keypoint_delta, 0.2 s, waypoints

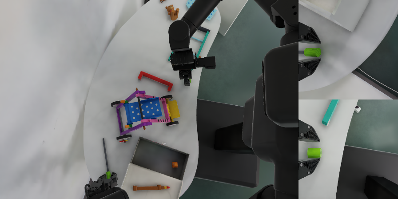R 194 946 331, 25 97 0, -2 0 -100, 35. L -181 945 -126, -4 98 20, -98 1 -21, 33. Camera 963, 0 97 24, 100 0 0

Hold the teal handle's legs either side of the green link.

R495485500500500505500500495 L500485495496500499504500501
